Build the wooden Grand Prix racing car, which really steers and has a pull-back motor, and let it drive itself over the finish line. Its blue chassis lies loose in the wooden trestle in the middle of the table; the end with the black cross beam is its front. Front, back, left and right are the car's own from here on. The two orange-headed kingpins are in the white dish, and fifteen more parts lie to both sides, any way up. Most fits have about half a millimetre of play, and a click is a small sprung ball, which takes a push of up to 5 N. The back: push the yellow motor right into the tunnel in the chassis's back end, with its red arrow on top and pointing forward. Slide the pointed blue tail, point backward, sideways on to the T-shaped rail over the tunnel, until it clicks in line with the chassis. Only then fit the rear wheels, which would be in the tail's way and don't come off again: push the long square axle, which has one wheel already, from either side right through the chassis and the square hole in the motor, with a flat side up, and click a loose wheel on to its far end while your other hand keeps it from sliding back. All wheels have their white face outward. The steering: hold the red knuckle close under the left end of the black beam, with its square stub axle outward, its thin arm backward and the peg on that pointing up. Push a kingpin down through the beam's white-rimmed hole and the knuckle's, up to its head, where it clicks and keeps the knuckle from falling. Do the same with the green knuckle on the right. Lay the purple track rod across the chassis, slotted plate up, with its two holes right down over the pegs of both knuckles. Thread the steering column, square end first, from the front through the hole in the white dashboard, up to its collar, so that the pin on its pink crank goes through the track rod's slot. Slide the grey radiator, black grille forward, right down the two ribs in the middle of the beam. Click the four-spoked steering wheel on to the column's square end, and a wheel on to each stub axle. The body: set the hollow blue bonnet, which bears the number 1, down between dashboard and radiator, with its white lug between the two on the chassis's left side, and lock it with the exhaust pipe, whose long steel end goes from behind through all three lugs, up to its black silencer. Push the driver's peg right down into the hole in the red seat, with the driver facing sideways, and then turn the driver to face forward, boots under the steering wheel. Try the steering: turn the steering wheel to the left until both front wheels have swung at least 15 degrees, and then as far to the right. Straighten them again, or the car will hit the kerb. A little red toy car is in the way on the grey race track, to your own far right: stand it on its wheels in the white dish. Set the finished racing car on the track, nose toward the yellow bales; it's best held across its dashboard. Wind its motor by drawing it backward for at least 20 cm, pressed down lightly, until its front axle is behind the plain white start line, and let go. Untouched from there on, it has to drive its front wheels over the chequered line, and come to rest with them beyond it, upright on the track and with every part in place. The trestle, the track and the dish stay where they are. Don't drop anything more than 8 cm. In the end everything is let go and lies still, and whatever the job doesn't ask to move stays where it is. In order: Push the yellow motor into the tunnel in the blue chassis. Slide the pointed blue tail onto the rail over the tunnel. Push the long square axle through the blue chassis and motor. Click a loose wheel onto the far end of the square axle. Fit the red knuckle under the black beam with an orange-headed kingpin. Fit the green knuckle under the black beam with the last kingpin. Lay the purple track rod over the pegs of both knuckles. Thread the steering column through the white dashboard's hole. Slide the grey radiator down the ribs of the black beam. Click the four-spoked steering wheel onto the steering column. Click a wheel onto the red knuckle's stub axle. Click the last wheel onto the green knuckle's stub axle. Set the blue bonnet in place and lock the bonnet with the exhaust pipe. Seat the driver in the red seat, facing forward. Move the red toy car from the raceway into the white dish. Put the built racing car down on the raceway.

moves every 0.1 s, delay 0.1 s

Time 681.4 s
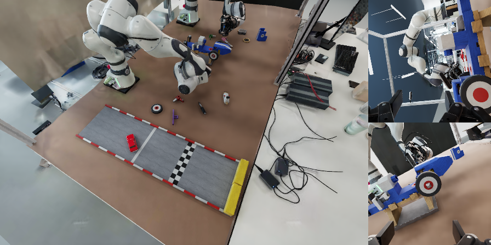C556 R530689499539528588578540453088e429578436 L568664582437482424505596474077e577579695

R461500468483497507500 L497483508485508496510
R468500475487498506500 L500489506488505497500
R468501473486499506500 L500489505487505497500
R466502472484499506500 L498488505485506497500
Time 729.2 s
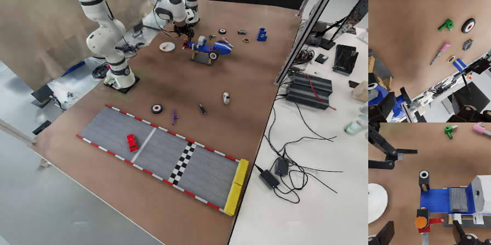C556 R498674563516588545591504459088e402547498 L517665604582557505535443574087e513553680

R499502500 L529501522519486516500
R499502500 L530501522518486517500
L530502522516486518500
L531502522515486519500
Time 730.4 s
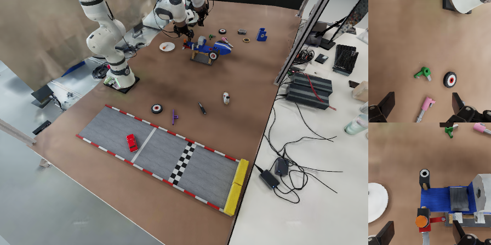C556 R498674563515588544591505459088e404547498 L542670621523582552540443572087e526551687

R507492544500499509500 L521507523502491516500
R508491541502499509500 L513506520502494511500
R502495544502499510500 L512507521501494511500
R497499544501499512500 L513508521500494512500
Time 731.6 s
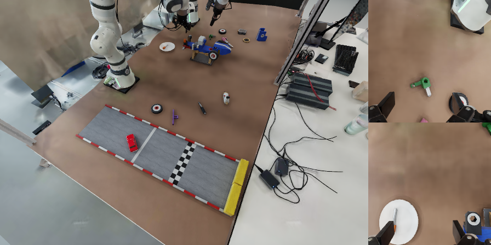C556 R488676595493594535590521462088e424554498 L558676630482587545537463586087e533550693

R474516528489500507500 L512513523495492511500
R479513524491501506500 L509511521496494509500
R476514521490501505500 L509512521495493509500
R474517516488501504500 L508514520494492509500
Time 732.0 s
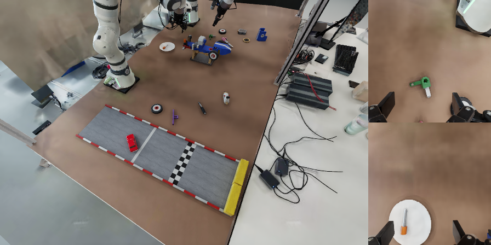C556 R479681602488596526589522460088e427557503 L562679633471588537532472591087e536550695

R469520514486501503500 L509516521493491510500
R475516512489501502500 L507514520495493508500
R473517506488502500500 L506516520494493508500
R472519499487502499500 L504518518493492508500
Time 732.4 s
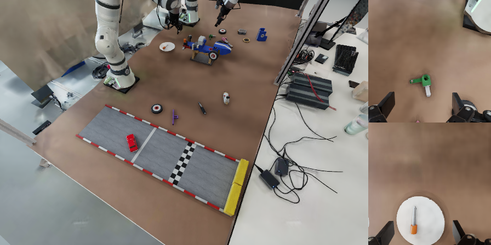C556 R470686606486598515589519458088e428559508 L566683636462588527525481595087e538550697

R468522495485502497500 L504522518491491508500
R473518495487502498500 L502519518493493507500
R473518488488502496500 L500524517494493506500
R477517482489502496500 L497527515494494506500
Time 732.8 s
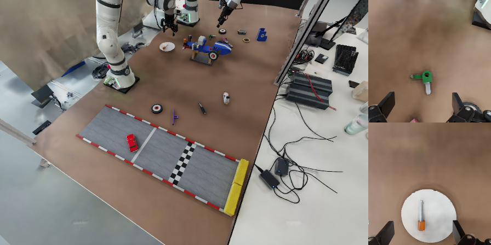C556 R460692606489599504589512455088e427560513 L570687639456589515517491598087e540550699

R479516478490502495500 L495529512494494506500
R481513478491502495500 L494529512495495506500
R484509480492502495500 L493526511496496506500
R491503485494501496500 L492519509497498505500
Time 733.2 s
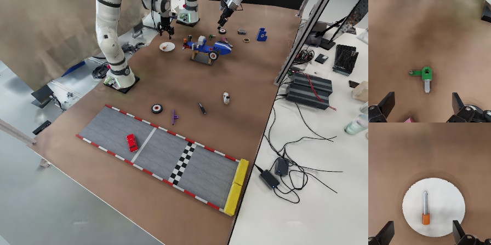C556 R453697602492600496589505454088e425560515 L571694641454588507510497599087e542551700

R495502487496501496500 L490517507498499505500
R499502488497501497500 L488515506499500504500
R499503487497501497500 L487515506500500504500
R499504488498501497500 L487516506500500504500
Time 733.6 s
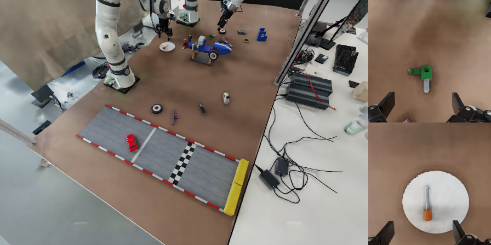C556 R452699600493600493589503454088e425560516 L571697642453588505509499600087e544552700

R498505490498501497500 L487516505500500504500
R498505492499501497500 L487516505500500504500
R499504493 L487515505500500504500
R500503495 L487512505500501504500
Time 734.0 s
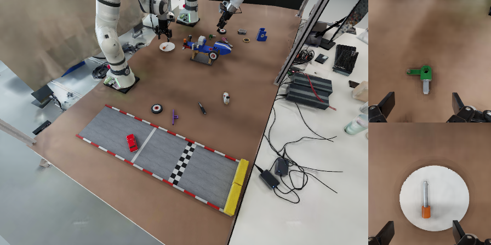C556 R451701598494599492589502454088e424560516 L570700642453588504508500600087e546553700

R501501496 L488509505500501504500e511504503
R501500497 L489507505500501504500e510504504
R501499498 L490506505500501504500
R502499498 L491506506501501503500
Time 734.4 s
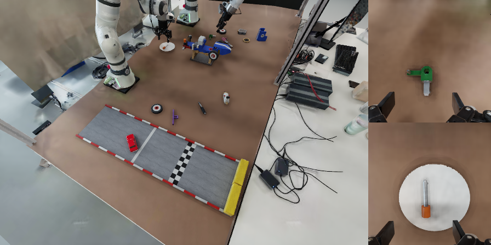C556 R451702598494599492588502453088e424560516 L569700642452588503507501600087e547553700

R501498497 L490507506501501503500
R501498497 L491506505501502502500
R501498498 L495504504
R500498499 L499502503
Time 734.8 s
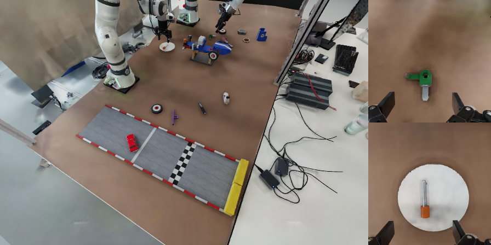C556 R451701597496600492588500453088e423560516 L567702643450587504508500600087e548553700

L501501502
L502500501
hold
hold
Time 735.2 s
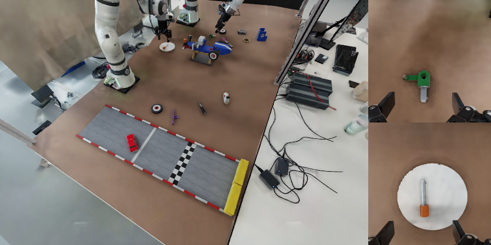C556 R451701597496600492588500453088e423559516 L567702643450587504509500600087e549554700

hold
R499510500500500501460 L497507498500500500461
R497518499500500501460 L494515497499500501461
R497518499500500501460 L494514497500500501464
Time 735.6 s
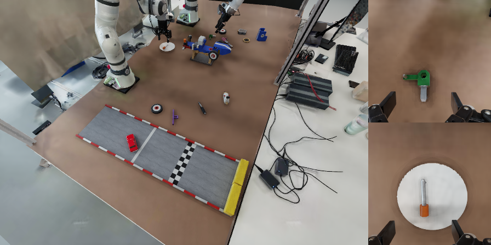C556 R451702597496600492588499453076e423559516 L567703643451587504509500600074e550554700

R496522500500500501460 L491517498500500501474
R497522502500500501464 L491517499500500501484
R498522503501501501473 L491516499500500500494e515508500
R498519503501501501482 L492513499e513507502
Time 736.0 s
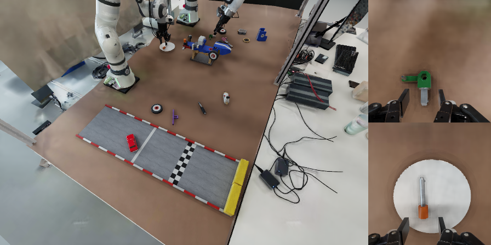C556 R450707596497600492588499453040e425561518 L565708643450586504510501600048e553556700

R499517503501500501492 L493511499
R499515503 L494510500
R499514503 L495509501
R499513503 L495508501
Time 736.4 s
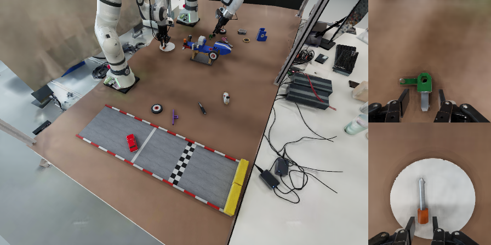C556 R450710595496600492588500453031e426563519 L563711642450587504511502599048e556558700

R499513503 L495508501
R499513503 L495508501
R499511503 L495506501e508504504
R499509503 L496504501e507504504
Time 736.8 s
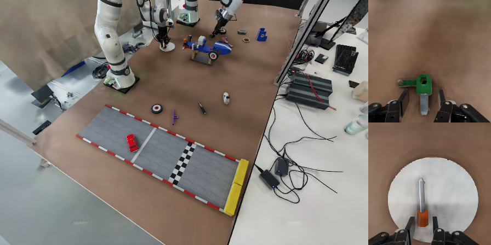C556 R450712595496600492588500453031e427563520 L562712643450587504511502599048e557559700

R499507504 L498502500502498500491
R500506504 L499502501502497500491
R500505504 L499501500501498500493
R501503504
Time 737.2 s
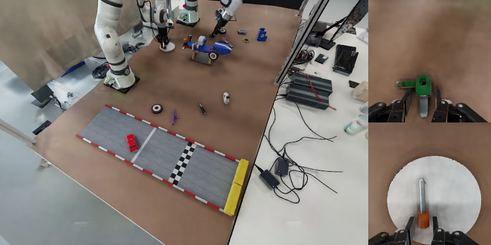C556 R449714595496600492588500453031e428564520 L562713643450587504510502599039e558559701

R502502504
R502500503
R502500502
hold
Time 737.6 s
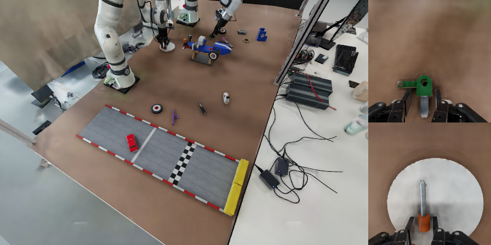C556 R450714596496600493588501453031e429565521 L562713642450587504509501600039e559559701

hold
hold
hold
R499499498
R499499498499500500469 L500500501500500500460
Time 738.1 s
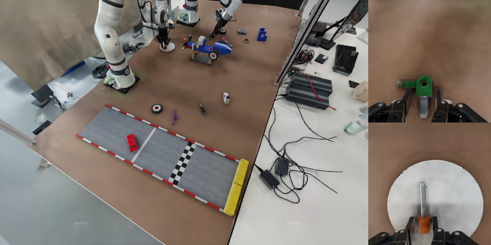C556 R450714597496600493588501453031e429565521 L562713643450586504509501600039e559559701

R499499498499500500469 L500500500500500500460
R500499498499500500471 L500500500500500500463
R500499498499500500481 L500500500500500500473
R500499498499500500483 L500500500500500500476
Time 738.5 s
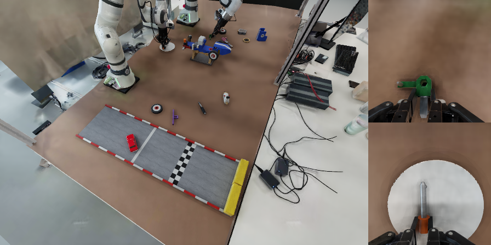C556 R450714597496600493588501453018e429565521 L562713643450586504509501600024e559559701

R500499498499500500483 L500500500500500500476
R500499498499500500483 L500500500500500500476
hold
hold
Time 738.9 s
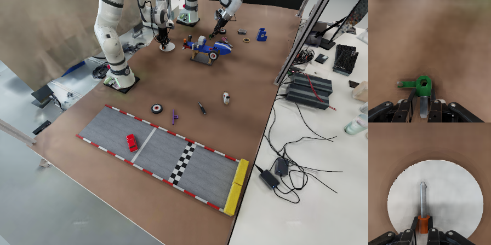C556 R450714596496600492588500453018e429565521 L562713643450586504509501600024e559559701

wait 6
L499484500501499500490
L499467500501498499490
L492455495503492496490
L485447493505486493490
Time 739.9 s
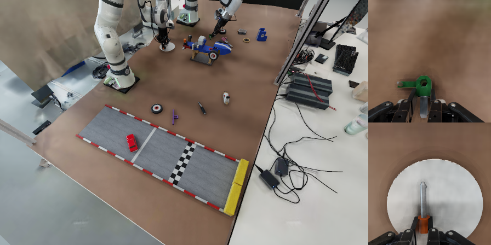C556 R450714596496600492588500453018e429565521 L562709641450587502507502600024e554557701

L477449492506481490490
L471454493507479489490
L468462493506478489490
L468467492505477489490
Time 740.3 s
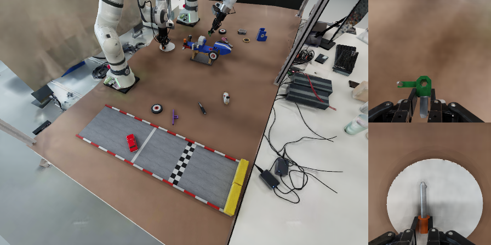C556 R450714596496600492588500453018e429565521 L555697635457590496487498599024e536549701

L468472488503476489490
L469475485502475490490
L470478482500474491490
L470480480499474492490
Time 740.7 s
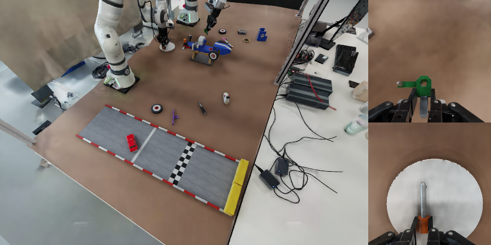C556 R450714596496600492588500453018e429565521 L545691629465593490463497593024e514546701

L469483478497474493490
L468484476496474495490
L468486474495474497490
L468487473494475498490
